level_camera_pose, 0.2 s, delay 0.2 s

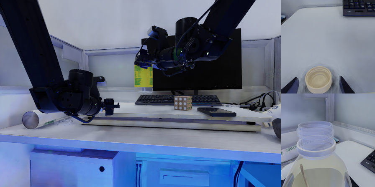R 10 -90 538, -66 0 75, 75 0 66, 58. L -140 72 568, 16 19 97, 99 0 -17, 48. Camera 145, 0 3 100, 100 1 0
R503477384434500575575500566058 L465518392516519597599500483048

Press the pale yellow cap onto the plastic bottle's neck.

R503477384434500575575500566051 L466519394517520596598500482049
